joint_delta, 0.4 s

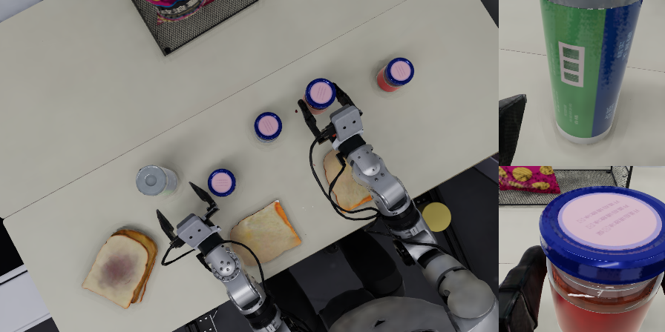R joints -34 -5 0 -3 9 41 -9, 439 -116 129, 97 6 -24, 7 -100 1, 59. L joints -18 7 12 -12 -6 34 7, 387 234 89, 94 23 -23, 24 -97 1, 83. Camera 339 91 986, 5 -2 -100, -45 -90 0

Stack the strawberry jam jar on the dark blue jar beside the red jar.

R440539547468509574489459 L438521514605500459490500
